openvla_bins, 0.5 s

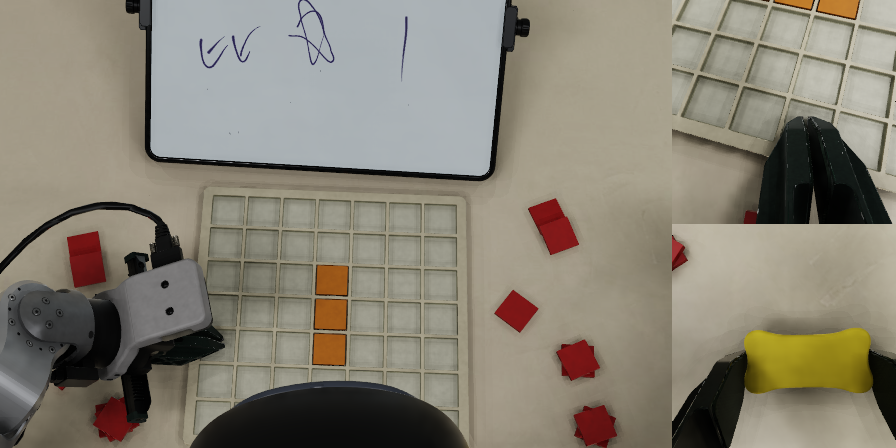R 319 65 889, -49 1 87, 57 -75 33, 68. L -98 93 882, 68 13 72, 22 90 -38, 3. Camera 864, 2 -39 -92

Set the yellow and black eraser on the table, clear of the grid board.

128 131 135 128 128 129 178 128 128 128 128 128 128 7
